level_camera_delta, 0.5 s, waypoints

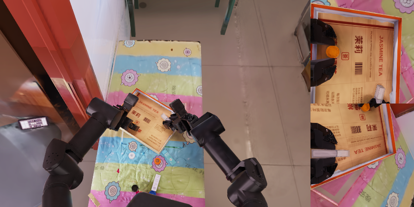R 63 1240 581, -43 76 48, 74 0 67, 18. L -124 1242 557, 19 94 29, 84 0 -54, 29. Camera 1267, 0 88 48, 100 0 0

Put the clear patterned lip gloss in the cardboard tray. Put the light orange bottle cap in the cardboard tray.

R499498499500500500514 L500498500500500500515
